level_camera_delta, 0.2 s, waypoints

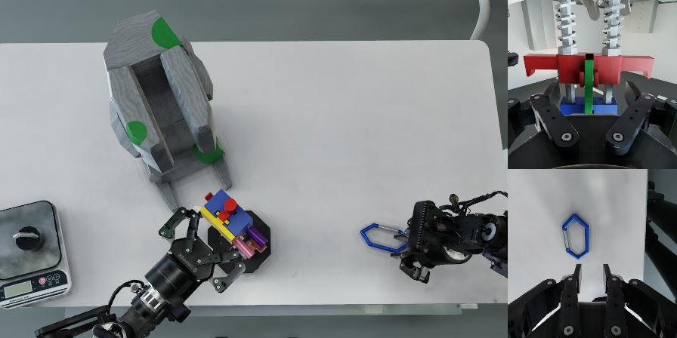R 279 1082 155, -34 94 8, -25 -1 -97, 32. L -34 911 179, 69 -1 73, -73 2 69, 80. Camera 1183, 0 96 28, 100 0 0

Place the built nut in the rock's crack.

R516537504498501490501 L502498499500500499499
